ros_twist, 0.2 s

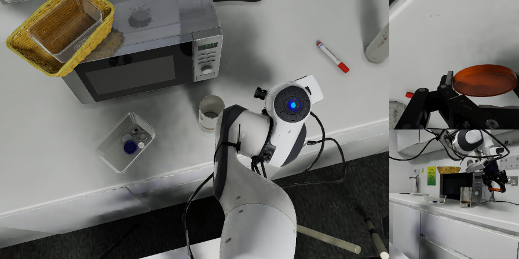R 483 -328 115, 38 -23 -90, 55 84 2, 77. Camera 140 -8 1050, 31 -7 -95, -22 -97 0

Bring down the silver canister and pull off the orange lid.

twist: {linear: {x: 0.004, y: -0.020, z: -0.126}, angular: {x: 0.00, y: 0.00, z: -0.01}}
gripper: {position: 0.060}
